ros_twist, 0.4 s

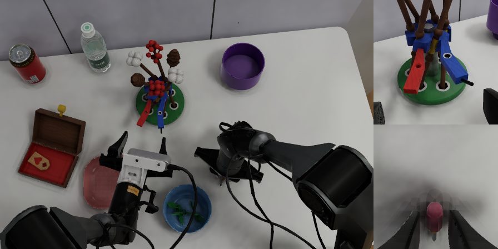R 252 -123 18, -8 3 -100, -50 -87 1, 23. L 332 61 106, 90 -27 -34, -29 -96 0, 84. Camera 17 -1 1018, 35 -4 -94, -12 -99 0

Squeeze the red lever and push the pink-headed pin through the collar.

right_twist: {linear: {x: 0.000, y: 0.000, z: 0.002}, angular: {x: 0.00, y: -0.01, z: 0.02}}
right_gripper: {position: 0.000}
left_twist: {linear: {x: 0.000, y: 0.000, z: 0.000}, angular: {x: 0.00, y: 0.00, z: 0.00}}
left_gripper: {position: 0.084}
